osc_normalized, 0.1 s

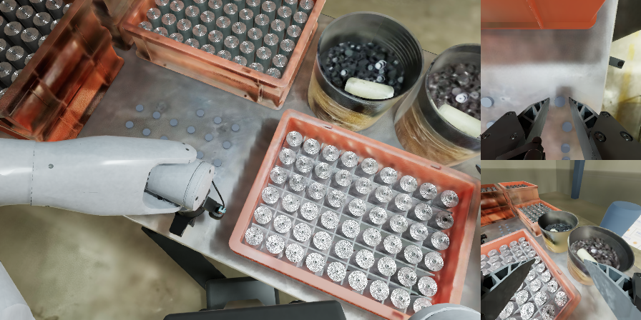R 251 -413 278, 78 28 -56, 35 -94 1, 78. L 262 98 15, 0 0 -100, -89 46 0, 32. Camera 102 7 793, 33 -2 -95, -8 -100 0

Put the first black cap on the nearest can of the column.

[0.000, 0.000, 0.000, 0.000, 0.000, 0.000, -1.00, 0.000, 0.000, 0.000, 0.000, 0.000, 0.000, 0.23]
